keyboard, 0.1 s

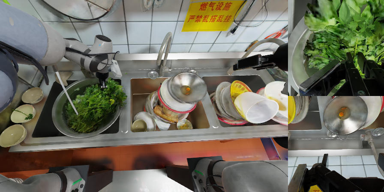R 384 303 302, -5 86 51, -100 -1 -7, 88. L -264 651 432, -27 95 -15, 37 -5 -93, 17. Camera 937, 3 87 50, 100 -3 0

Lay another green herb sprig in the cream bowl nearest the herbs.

-
